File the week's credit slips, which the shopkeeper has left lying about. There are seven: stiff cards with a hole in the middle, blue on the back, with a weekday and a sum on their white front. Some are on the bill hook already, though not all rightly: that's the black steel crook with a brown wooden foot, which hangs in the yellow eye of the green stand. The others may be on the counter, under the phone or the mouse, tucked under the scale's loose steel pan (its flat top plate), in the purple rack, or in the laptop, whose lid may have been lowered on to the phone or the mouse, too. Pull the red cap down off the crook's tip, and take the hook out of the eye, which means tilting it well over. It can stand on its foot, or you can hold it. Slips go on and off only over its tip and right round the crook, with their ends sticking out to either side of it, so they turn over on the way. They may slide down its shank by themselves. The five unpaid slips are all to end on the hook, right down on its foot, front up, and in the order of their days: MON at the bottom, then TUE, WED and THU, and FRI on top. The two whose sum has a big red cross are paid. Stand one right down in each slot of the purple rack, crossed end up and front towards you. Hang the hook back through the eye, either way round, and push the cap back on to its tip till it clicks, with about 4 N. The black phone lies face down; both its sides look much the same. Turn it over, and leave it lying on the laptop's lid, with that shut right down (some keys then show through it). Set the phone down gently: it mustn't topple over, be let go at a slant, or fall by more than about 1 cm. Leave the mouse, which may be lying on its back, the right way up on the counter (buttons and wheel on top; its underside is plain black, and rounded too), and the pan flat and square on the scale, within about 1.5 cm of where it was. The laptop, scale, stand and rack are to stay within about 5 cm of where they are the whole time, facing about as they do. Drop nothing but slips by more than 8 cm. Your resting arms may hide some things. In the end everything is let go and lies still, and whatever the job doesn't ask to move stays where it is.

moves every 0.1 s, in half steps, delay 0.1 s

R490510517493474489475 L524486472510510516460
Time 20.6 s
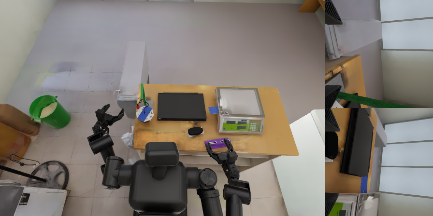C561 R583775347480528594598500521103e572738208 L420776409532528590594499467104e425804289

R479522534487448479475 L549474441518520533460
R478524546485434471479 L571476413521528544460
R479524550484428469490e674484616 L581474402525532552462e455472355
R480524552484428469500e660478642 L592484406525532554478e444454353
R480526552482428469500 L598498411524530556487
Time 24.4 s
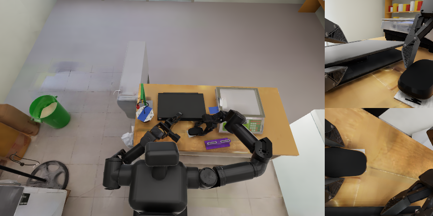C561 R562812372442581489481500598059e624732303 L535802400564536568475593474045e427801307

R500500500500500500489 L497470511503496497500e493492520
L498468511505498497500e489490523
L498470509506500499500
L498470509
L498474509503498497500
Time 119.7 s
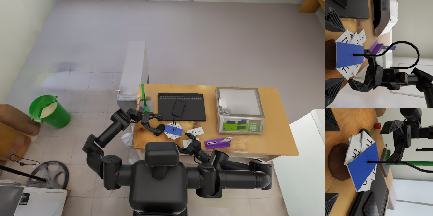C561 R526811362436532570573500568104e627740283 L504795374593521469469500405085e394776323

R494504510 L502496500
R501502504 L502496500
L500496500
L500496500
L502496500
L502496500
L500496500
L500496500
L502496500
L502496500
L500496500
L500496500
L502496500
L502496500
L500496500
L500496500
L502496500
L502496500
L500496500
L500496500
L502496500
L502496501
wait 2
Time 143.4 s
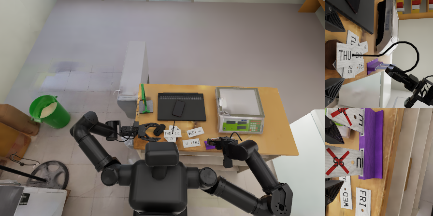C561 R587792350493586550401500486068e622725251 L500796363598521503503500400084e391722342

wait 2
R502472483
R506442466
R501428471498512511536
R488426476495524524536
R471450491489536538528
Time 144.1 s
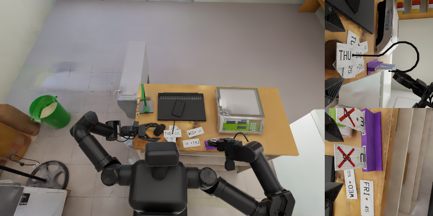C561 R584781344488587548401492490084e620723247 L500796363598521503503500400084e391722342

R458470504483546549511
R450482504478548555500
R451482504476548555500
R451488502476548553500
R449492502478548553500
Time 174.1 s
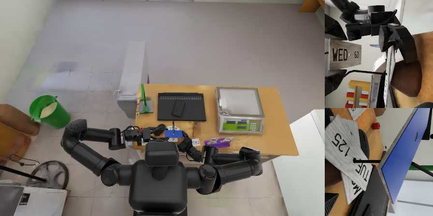C561 R514813368436532570574500568104e622746301 L511777353599510509490508599055e379724329

R496498507502500500466
R499500504502500500466
R500500502500500500470
R500500500500500500480
R500498500500500500480
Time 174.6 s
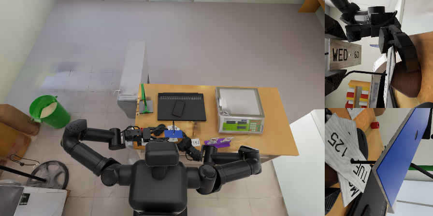C561 R513813369436532570574500568090e622747302 L511777353599510509490508599055e379724329

R500498500500500500480
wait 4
L500494500
L502490501501498498490
L500492502
L500492500
L500492500
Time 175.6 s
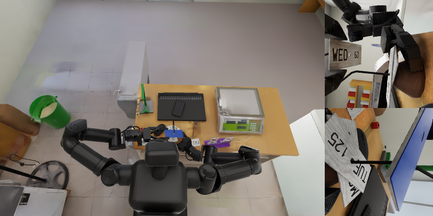C561 R513813369436532570574500568090e622747302 L511775353599509510490508599055e379724329

L500490502
L500490502
L500486502
L500486502
L500490500
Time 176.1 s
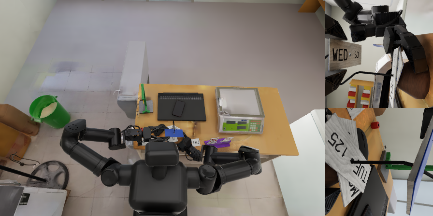C561 R513813369436532570574500568090e622747302 L512773353599509510489508599055e378723328

L500490500
L498486500
L498488500
L498492500
hold
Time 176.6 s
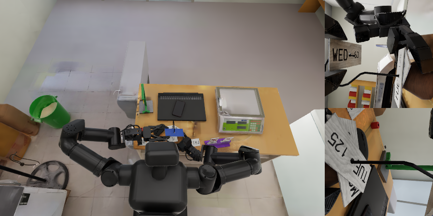C561 R513813369436532570574500568090e622747302 L512770353599508510490508599055e377722327

hold
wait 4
L500482500490498500490
L500462502479498499490
L501454504462496495490
L500464508443494493490
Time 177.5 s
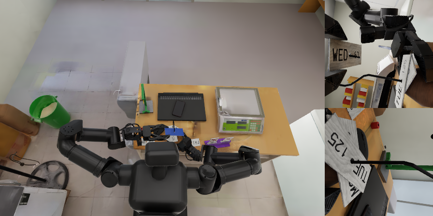C561 R513813369436532570574500568090e622747302 L512766354599509510488522597055e376719325

L500470508439494494490
L499472513439494494490
L500474516438494492490
L500478518439494494490
L499484521439494494490
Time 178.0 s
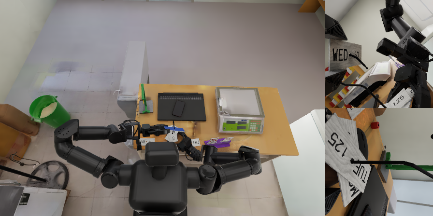C561 R513813369436532570574500568090e622747302 L511760356599510511486575565055e376714323

L499484523439494494490
L498492525437494495490
L498494525437494495490
L498498525437494497490
L500502525436492497490
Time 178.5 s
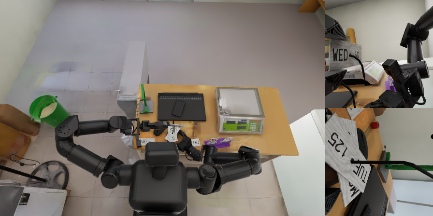C561 R513813369436532570574500568090e622747302 L511757362599510510489599509055e378711325

L498506525435492495490
L497510523435492495490
L498516525435492495490
L499518521435494495490
L496522519435492495490
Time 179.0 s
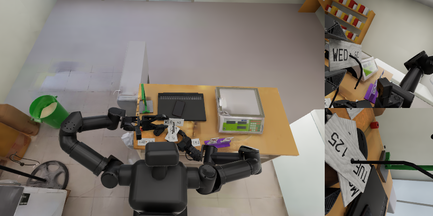C561 R513813369436531570574500568090e622747302 L510758367599511510495586449055e382711330

L498524517435492495490
L499528513433492496490
L498530509434492498490
L499532504433492496490e497520503
L500530498433494496490e494522499
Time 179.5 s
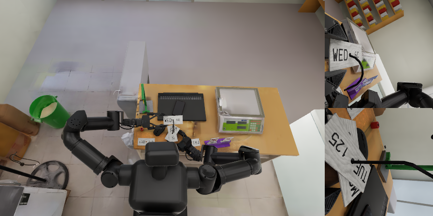C561 R513813369436532570574500568090e622747302 L510763372599513511505540408055e384713333

L499530496433492494490
L501528494435492493490
L503530487433492496490
L502528483433492496490
L504526474443494493490
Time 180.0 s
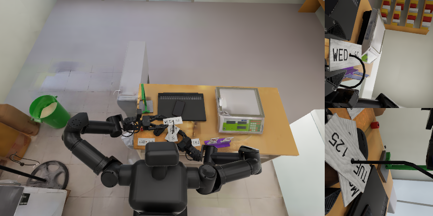C561 R513813369436532570574500568090e622747302 L510770371598514511514477404055e383716334

L504528472451496493490
L504536464477500497490
L505540460504502501490e494536501
L504540466532504505490e497540505
L501532477550508504490
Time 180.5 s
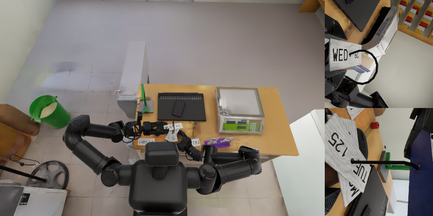C561 R513813369436532570574500568090e622747302 L511778364598514510515461409055e383721334

L500536490555508505490
L501546498553508506490
L502552500532506505490
L502556500511502502490
L501534498502500501523
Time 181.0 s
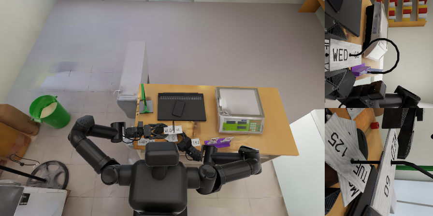C561 R513813369436532570574500568090e622747302 L511787363599513511511501401055e386728338

L501516496498500500523
L501502498500502500519
L501502498500502500508
hold
hold
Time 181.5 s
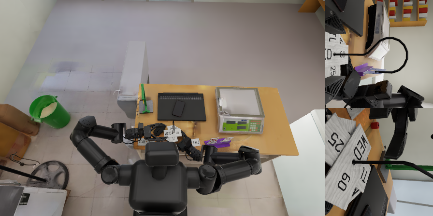C561 R513813369436532570574500568090e622747302 L511790362599514510511501401078e386731338

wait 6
L468494497
L437488495
L413494496
L405500492500500502500
L392518489501504504500
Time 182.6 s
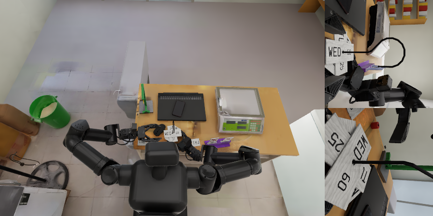C561 R513813369436532570574500568090e622747302 L498790359599514508508500400078e379730329

L385528491503506503500
L381538492501504504500e457522416
L384540487499504504500e464526420
L390542489501504504500
L399544490501504504500
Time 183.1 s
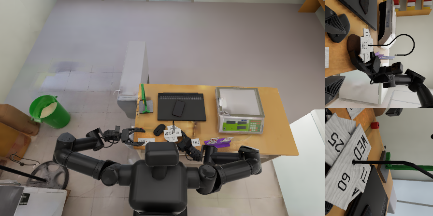C561 R513813369436532570574500568090e622747302 L470797354599517500499501400078e369733312

L430554492
L459562493
L486542491
L496520491
hold
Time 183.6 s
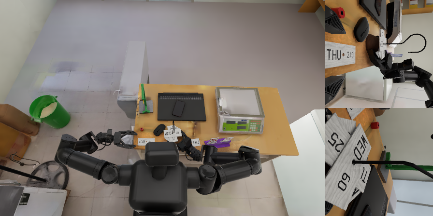C561 R513813369436532570574500568090e622747302 L457807353598518498498501400078e370737313

hold
hold
L504504501500500500491
L508508500500500500491
L512510499500500500493
L512510497
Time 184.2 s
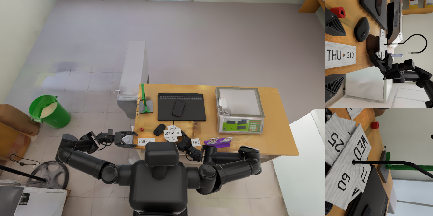C561 R513813369436532570574500568090e622747302 L458808353598518499499501400071e370737314

L512510497
L512512497
L510510498
L508510498
L508512498
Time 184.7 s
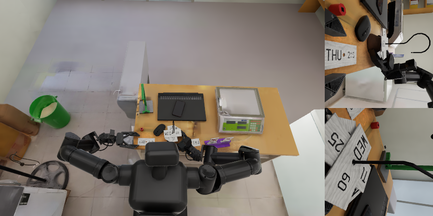C561 R513813369436532570574500568090e622747302 L461810353598518499499501400070e372739317

L510514498
L508512498
L504510499
L502512500
L501512498
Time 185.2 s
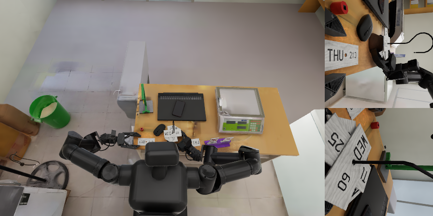C561 R513813369436532570574500568090e622747302 L462813353598518498498501400070e373740320

L501514498
L501514498
L500518498
L500500500500500500500
hold
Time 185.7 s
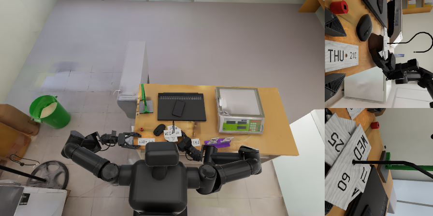C561 R513813369436532570574500568090e622747302 L463814353599516498498502400070e374742321

hold
hold
L500502498500500500491
L500500498500500500491
L500500500500500500477
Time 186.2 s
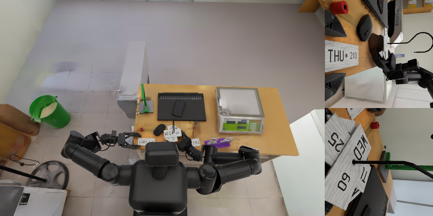C561 R513813369436532570574500568090e622747302 L463814353599517498498502400066e374742321

L500502500500500500481
L500502500500500500487
L500502500500500500490
L500502500500500500490
L500502502500500500490
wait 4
L500468500502500501490
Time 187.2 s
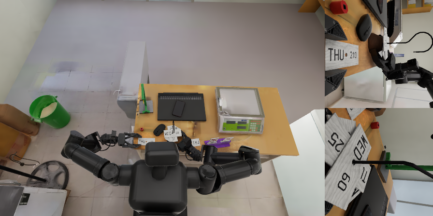C561 R513813369436532570574500568090e622747302 L463813353599516498498502400055e374742320

L500434500506500501490
L501420506536506497490
L502430510565510499490
L503452512574510499490
L501466512576510498490
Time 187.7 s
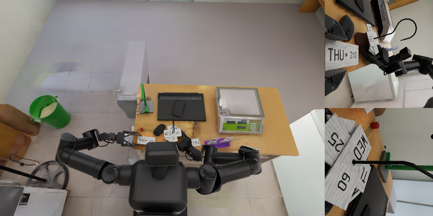C561 R513813369436532570574500568090e622747302 L464801352598518497491532406055e370736313

L502474508574512499490
L503474505574512499490
L505472505574512499490
L505468505574512499490
L505468503574514499490
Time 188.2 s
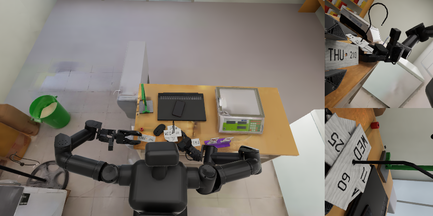C561 R513813369436532570574500568090e622747302 L464797352598521499482584449055e368736309

L507466502576514498490
L507464502576512498490
L506466501576512498490
L510466498574514499490
L512466497574514501490
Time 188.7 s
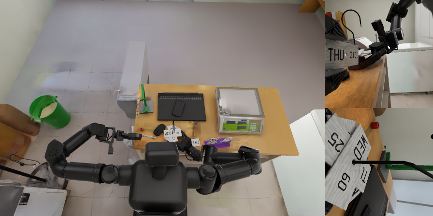C561 R513813369436532570574500568090e622747302 L465791353598522501479596517055e365735298

L521464495574514501490
L531462492574514499490
L547460489574514499490
L558462484574514499490
L572462483572514499490
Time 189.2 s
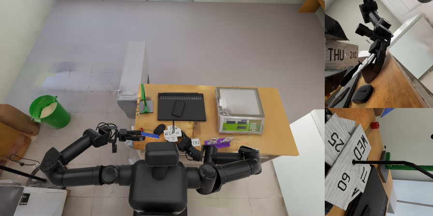C561 R513813369436532570574500568090e622747302 L473783352598522504484561578055e364736289

L580462483572514499490
L589476487554512495490
L593490494535510492490
L594510498518508491490
L591516503512506491490
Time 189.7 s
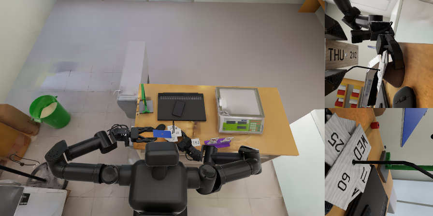C561 R513813369436532570574500568090e622747302 L494777353599515507491515598055e366735300

L582520499509506494490
L571518497507506494490
L540512494503506497490
L513506493
hold
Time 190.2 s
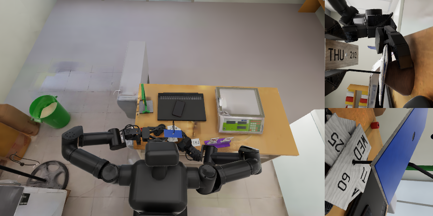C561 R513813369436532570574500568090e622747302 L509780354599509505495508599055e374736322

hold
hold
L504494499500498498490
L504490499
L503488497
L503488497
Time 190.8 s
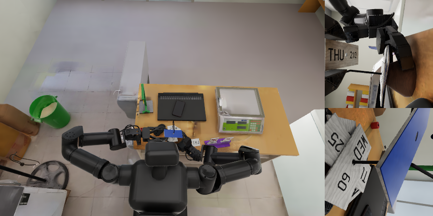C561 R513813369436532570574500568090e622747302 L510779354599509505494509599055e374736322

L502488500502498500490
L502488501
L502490501
L502488501
L502488500
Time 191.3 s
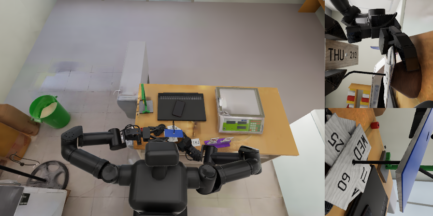C561 R513813369436532570574500568090e622747302 L511776353599509506494508599055e374736321

L500486500
L500484502
L500488502
L500488500
L500486500
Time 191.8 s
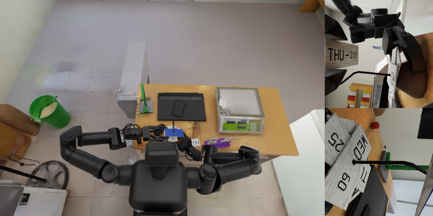C561 R513813369436532570574500568090e622747302 L511774354599509506493508599055e373735321

L500488500
L500494500
hold
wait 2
L500478498490498500490
L500460498479498499490
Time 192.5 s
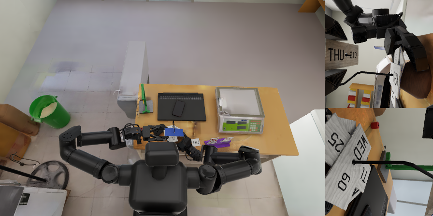C561 R513813369436532570574500568090e622747302 L511772354599509506493510599055e373734320

L500452500462498497490
L499464504444494497490
L499468506437494497490
L500470508437494497490
L501474514437494497490
